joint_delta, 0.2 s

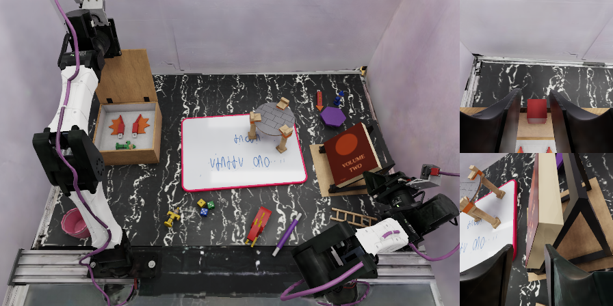R joints -66 48 14 5 -71 7, 219 -399 153, 98 11 -16, 1 -84 -54, 35. L joints 6 114 112 -19 2 1, 585 365 304, 93 6 -35, 7 -100 1, 33. Camera -168 12 930, 51 -1 -86, 0 -100 1

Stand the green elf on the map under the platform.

R500500500500500500501 L500498514486505502515
